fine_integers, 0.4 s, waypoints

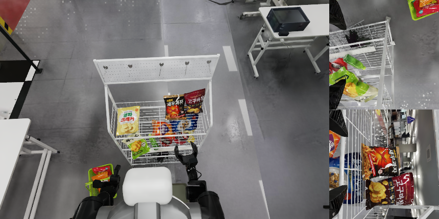R 447 -202 61, 99 15 -8, 14 -99 -6, 94. L 307 272 -192, 64 -10 -76, 75 -12 65, 94. Camera 38 -48 1269, 48 -2 -88, -4 -100 1
44740,-20231,6142,-22130,-993,-20294,9420,30726,27169,-19216,19339,16490,6105,9420

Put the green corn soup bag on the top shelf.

44740,-20231,6142,-22130,-993,-20294,9420,42062,16392,-25199,18282,16148,6962,9420
